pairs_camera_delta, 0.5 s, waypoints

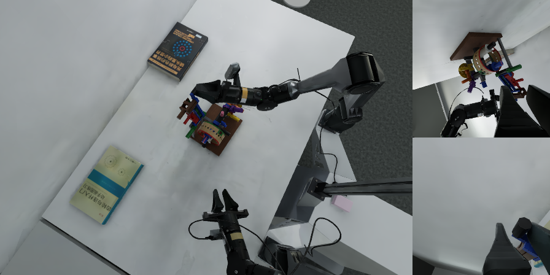R -23 -150 659, -98 -9 -15, -17 15 97, 33. L 45 183 675, -21 -71 67, -93 -6 -35, 27. Camera 876, 0 -26 -97

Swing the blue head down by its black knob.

R: position x=-6 y=+2 z=+8 rotation rx=+0.0 ry=+1.5 rz=-0.3 grip=-30 | L: position x=+0 y=+0 z=+0 rotation rx=+0.5 ry=+0.4 rz=+0.3 grip=+1
